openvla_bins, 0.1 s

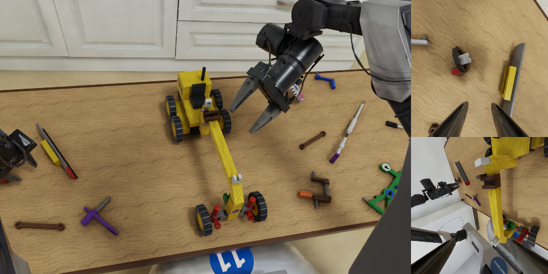R 78 -38 649, -67 74 0, 55 49 67, 76. L -375 70 687, 3 43 90, 61 -72 33, 36. Camera 992, 12 -57 -81

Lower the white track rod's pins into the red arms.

128 128 128 128 128 128 209 121 130 126 129 124 132 98
